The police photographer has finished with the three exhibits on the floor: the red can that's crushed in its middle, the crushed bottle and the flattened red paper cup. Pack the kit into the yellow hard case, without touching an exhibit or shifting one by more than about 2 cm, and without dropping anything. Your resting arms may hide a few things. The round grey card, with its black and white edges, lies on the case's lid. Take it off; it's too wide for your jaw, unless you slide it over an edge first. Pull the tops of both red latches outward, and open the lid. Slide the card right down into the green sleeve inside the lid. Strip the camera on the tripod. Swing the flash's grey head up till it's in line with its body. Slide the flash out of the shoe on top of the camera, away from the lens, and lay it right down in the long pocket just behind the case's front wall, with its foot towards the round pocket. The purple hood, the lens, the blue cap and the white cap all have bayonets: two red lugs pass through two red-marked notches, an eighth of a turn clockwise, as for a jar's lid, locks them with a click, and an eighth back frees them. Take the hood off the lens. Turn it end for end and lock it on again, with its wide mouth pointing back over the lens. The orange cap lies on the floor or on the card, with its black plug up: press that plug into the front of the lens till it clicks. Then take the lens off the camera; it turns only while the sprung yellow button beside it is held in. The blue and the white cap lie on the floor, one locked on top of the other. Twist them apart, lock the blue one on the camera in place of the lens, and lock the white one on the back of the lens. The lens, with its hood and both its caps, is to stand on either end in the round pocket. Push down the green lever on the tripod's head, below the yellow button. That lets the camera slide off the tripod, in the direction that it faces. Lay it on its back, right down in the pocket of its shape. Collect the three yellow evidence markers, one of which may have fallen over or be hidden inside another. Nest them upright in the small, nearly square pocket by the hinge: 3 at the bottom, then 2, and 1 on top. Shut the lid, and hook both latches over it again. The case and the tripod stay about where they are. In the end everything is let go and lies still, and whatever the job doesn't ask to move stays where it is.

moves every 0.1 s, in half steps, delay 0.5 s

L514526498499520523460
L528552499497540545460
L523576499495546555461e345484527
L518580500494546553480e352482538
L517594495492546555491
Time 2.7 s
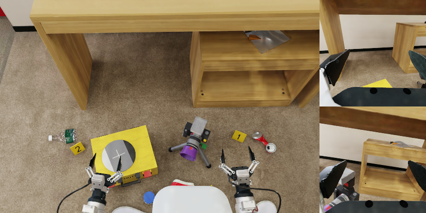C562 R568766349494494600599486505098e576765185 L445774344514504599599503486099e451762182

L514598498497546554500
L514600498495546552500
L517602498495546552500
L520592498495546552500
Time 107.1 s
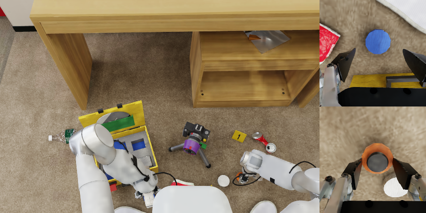C562 R599885345493600498456495411051e634741296 L483873319505600493404503471079e429721333

R384416493486548544490 L554404551474448467500
R384416490482546543490 L552404547472450466500
R382414487479544543490 L552404550475450466500
R383414489479544543490 L552406547474448467500
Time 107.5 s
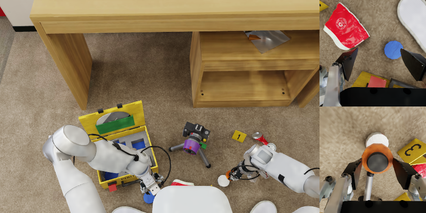C562 R579868345464593498436474428051e639738289 L493856325531593481421514440075e415715327

R382416487476542540490 L554404540472448466500
R383416486475540538490 L555406535472450466500
R379412487472538538490 L531444520484472479500
R382414484469536538490 L510484505496492496500
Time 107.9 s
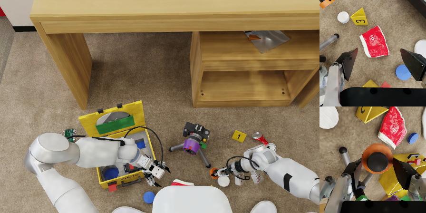C562 R555851343437578504429444458051e642737283 L505836334560578481453515413075e403714319

R426448488483520523490
R469482490497504508490
L500498506
L500498506
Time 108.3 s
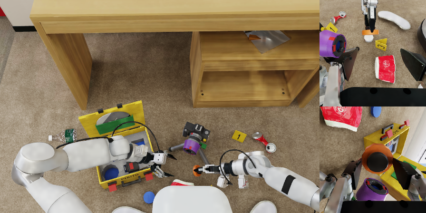C562 R530832342419557515442418497051e643739279 L514819341579561491484505401075e396715312

L500500506
L500500503
hold
hold
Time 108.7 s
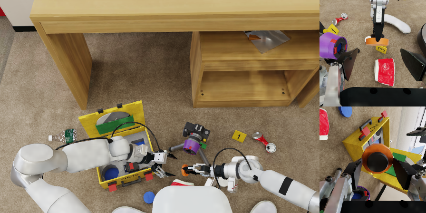C562 R523828340416552516448415503051e643740278 L514819341579561491484505401075e396715311

hold
L517514498
L530526498
L535532491
L527526495
L520520496499502501500e527502524
L516516497e526498523
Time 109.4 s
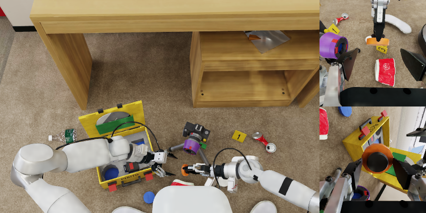C562 R523828340416552517448415503051e643740278 L515820342579561492485506401075e397716312

L511514498
L510514496
L512514495
L513512494
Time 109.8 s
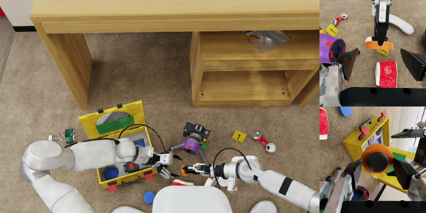C562 R523828340416552517448415503051e643740278 L522825341579561491485505401075e402719317

L513510497e520496517
L510508496e519492515
L502506496501502501460
L497504497501500501460
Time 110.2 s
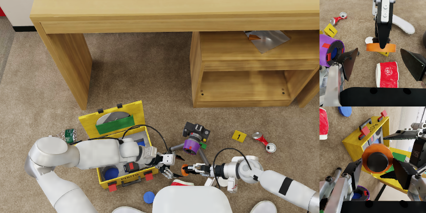C562 R523828340416552517448415503051e643740278 L524827340578562491484505401075e405719320

L499502499500500500465
L500502497500500500479
L500502497500500500479
L500500500500500500479
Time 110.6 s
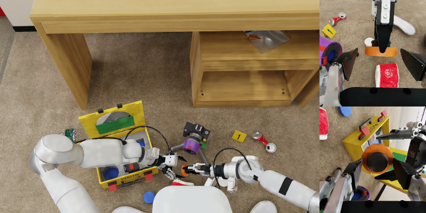C562 R523828340416552517448415503051e643740278 L525828340578561491484505401065e407719322

hold
hold
hold
hold
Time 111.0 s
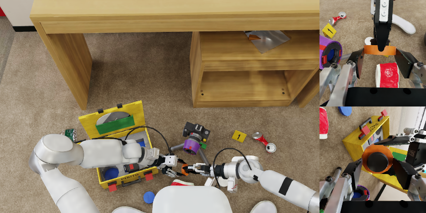C562 R523828340416552517448415503051e643740278 L525828340578562491484505401052e407719322

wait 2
R500500500500498500521
R500500500500498500521
R500500503500500500518
R505504506501502499506
R505504503
R504502502
R503502500
R541480495496504501508
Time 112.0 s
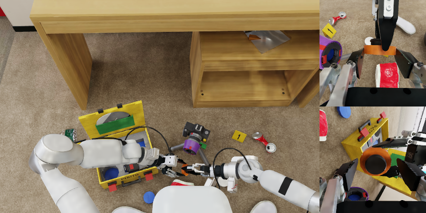C562 R523827340416551516449414503070e643740278 L525828340578562491484505401052e407719322

R579456489493506501508
R575464506474524504506 L499506508485480508490
R545478521457538509500 L500512518469460517490
R523496523451540511500 L503508519465452518490e504490504
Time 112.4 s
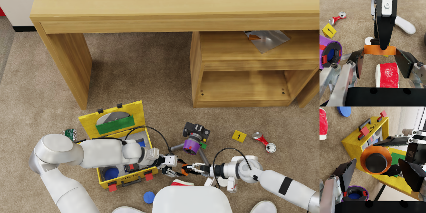C562 R523827340416551516448414503071e644738277 L525828340578562491484505401052e407719322

R520500528451542511500 L503506521466452516490e508490506
R518504529450542512500 L502508520466454516490
R517506528448542514500 L503510521469452517490
R518510529449544515500 L507508523472450514490
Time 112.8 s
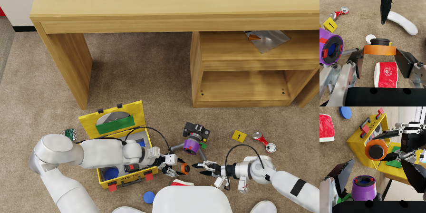C562 R535821341417551520457416533078e647732272 L525830343574567497504490401052e407718322

R514510528451542517500 L507512517472450511490
R513512526449542518500 L510516520473448508490
R511514528451542520500e496518496 L513518523474446510490
R510516526451542520500e495522494 L517520522475446508490e537514524
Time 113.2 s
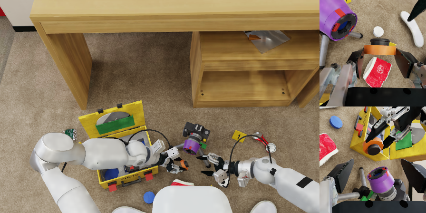C562 R538822347419552527482433572078e647731271 L524833350565576506542471414052e409719323

R510514526452542521500 L521520524477444507490e546512528
R508512527453542523500 L510514515488468505490
R508514527452542524500 L504504504497492500490
R506514524453542525500
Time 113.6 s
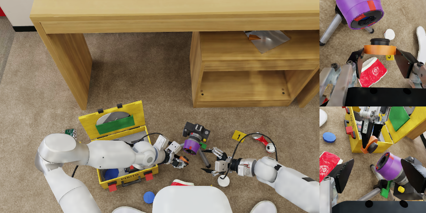C562 R541823352421551533511460591078e647733271 L525836354556582513570462440052e411722324

R504512526453542525500 Le515478511
R503514524452542527500 Le518474514
R504512526453542528500
R504514523456542528500
